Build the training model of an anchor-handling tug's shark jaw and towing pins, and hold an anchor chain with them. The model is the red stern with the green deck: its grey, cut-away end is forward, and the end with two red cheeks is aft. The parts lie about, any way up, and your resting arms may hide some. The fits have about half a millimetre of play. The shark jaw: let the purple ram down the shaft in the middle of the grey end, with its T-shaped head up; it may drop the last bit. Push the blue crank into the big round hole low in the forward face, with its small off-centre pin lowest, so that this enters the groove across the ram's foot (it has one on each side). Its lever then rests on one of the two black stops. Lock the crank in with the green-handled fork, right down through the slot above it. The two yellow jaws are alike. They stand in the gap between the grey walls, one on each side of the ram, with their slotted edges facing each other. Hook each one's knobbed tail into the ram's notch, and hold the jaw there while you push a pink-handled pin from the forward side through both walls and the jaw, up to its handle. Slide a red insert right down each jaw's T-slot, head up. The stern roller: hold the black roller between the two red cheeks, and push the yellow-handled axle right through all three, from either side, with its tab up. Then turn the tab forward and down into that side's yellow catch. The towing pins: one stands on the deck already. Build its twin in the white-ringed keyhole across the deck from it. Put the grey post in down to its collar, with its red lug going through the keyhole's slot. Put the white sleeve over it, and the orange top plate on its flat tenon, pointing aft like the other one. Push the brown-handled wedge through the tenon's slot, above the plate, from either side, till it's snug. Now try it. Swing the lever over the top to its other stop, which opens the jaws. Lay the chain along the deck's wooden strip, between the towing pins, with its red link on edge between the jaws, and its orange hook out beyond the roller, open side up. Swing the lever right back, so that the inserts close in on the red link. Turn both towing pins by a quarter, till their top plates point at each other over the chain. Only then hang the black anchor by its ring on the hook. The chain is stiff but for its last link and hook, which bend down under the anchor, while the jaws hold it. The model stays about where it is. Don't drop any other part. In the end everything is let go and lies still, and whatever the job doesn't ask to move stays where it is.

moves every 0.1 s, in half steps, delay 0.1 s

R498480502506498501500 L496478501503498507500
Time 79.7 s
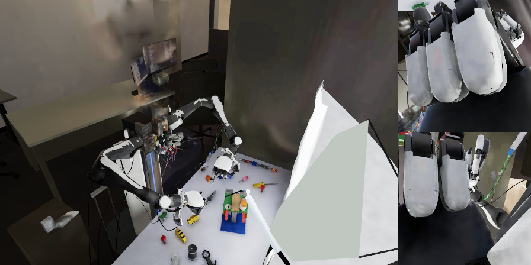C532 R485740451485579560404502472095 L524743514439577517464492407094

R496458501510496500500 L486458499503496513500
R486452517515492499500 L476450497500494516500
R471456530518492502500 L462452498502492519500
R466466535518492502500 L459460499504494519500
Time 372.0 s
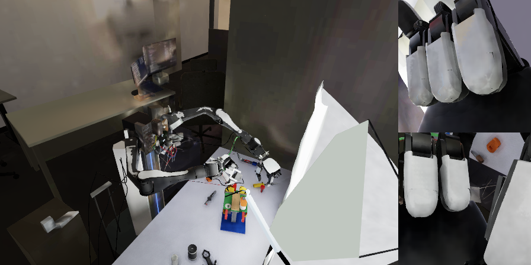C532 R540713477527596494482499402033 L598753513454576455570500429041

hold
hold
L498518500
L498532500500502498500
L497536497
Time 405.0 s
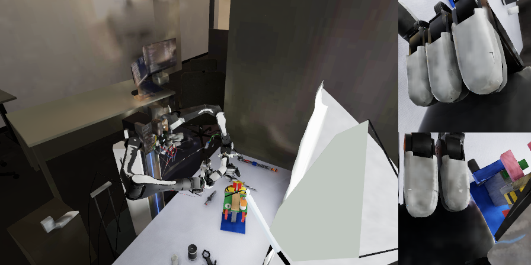C532 R528715497595490529509421440089 L561762532550579464442500419029

L508532492
L502522492
L499520494
L501518494
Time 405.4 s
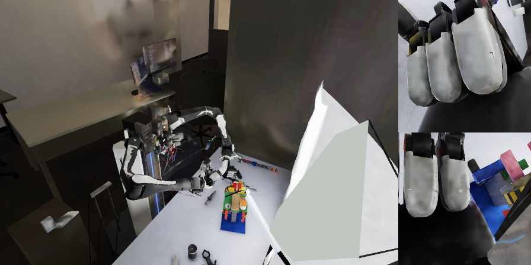C532 R528715497595490529509421440089 L563766532551578465442501418029

L501518494
L501516494
L499512494
L501512494
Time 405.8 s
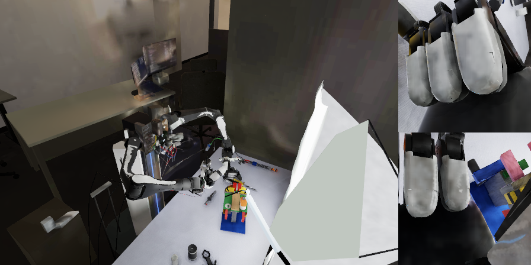C532 R528715497595490529509421440089 L564769531551578464442500418029

L501514494
L501512496
L499508496500502502470
L498506498500502502470
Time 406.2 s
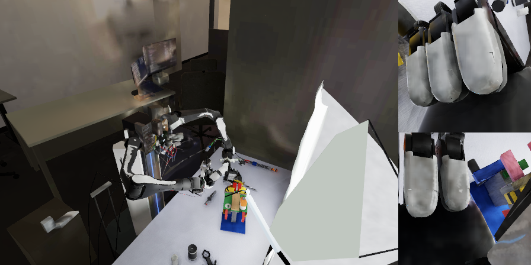C532 R528715497595490529509421440089 L564770531551578464442500419029

L495504497500502500482
L495504497500500500488
L497504497502500502488
L498502498500500500488
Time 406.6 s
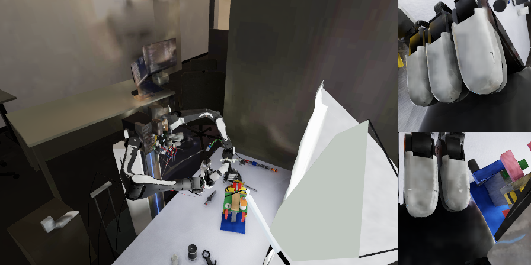C532 R528715497595490529509421440089 L565771531551578464442500419015

hold
hold
hold
hold
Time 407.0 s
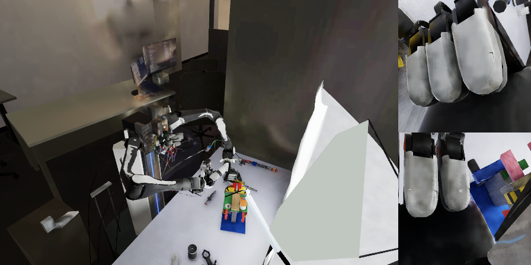C532 R528715497595490529509421440089 L565771530551578464442500419015

R494502490504506501468
R488506481508512502468
R478508462511520506478
R470508450512526511492
